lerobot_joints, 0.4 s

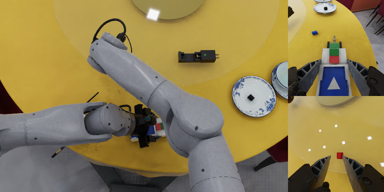R joints -27 -96 7 -45 133 0 -58, 566 101 87, 45 8 -89, -44 -85 -30, 31. L joints 38 -54 7 -100 -50 28 -4, 314 -77 37, 15 -63 -76, -97 -23 0, 62. Camera 130 -48 940, 31 3 -95, 8 -100 0
{"right_j1.pos": -27.0, "right_j2.pos": -95.7, "right_j3.pos": 7.0, "right_j4.pos": -44.7, "right_j5.pos": 133.5, "right_j6.pos": 0.0, "right_j7.pos": -58.3, "right_grip.pos": 37, "left_j1.pos": 38.0, "left_j2.pos": -54.3, "left_j3.pos": 7.2, "left_j4.pos": -99.9, "left_j5.pos": -49.5, "left_j6.pos": 28.3, "left_j7.pos": -3.5, "left_grip.pos": 75}

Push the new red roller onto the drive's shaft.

{"right_j1.pos": -27.8, "right_j2.pos": -96.7, "right_j3.pos": 6.8, "right_j4.pos": -42.5, "right_j5.pos": 133.3, "right_j6.pos": 0.4, "right_j7.pos": -56.9, "right_grip.pos": 38, "left_j1.pos": 38.0, "left_j2.pos": -54.3, "left_j3.pos": 7.2, "left_j4.pos": -99.9, "left_j5.pos": -49.5, "left_j6.pos": 28.3, "left_j7.pos": -3.5, "left_grip.pos": 60}
